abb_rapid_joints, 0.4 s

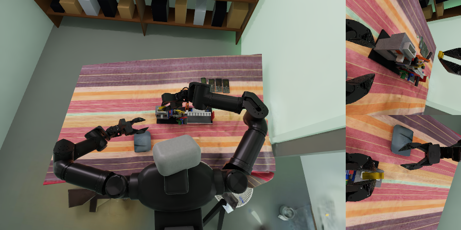R joints 86 -145 -82 -107 -55 36 31, 442 61 257, 4 60 -80, 98 13 15, 16. L joints 94 107 40 -99 59 -29 -22, 369 193 129, 31 -83 -46, -93 -37 5, 57. Camera 66 0 1286, 30 0 -96, -5 -100 -2
T_ROB_R: MoveAbsJ [85.6,-144.8,-82.3,-106.5,-55.2,36.0,31.0], vmax, fine, tool0;
T_ROB_R: g_MoveTo 15.8;
T_ROB_L: MoveAbsJ [93.9,107.2,40.1,-99.1,58.8,-29.1,-22.1], vmax, fine, tool0;
T_ROB_L: g_MoveTo 57.0;

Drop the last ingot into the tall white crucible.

T_ROB_R: MoveAbsJ [86.6,-148.8,-82.7,-102.8,-59.3,41.0,28.5], vmax, fine, tool0;
T_ROB_R: g_MoveTo 0.0;
T_ROB_L: MoveAbsJ [97.4,106.2,38.9,-99.3,56.8,-31.5,-14.9], vmax, fine, tool0;
T_ROB_L: g_MoveTo 58.1;
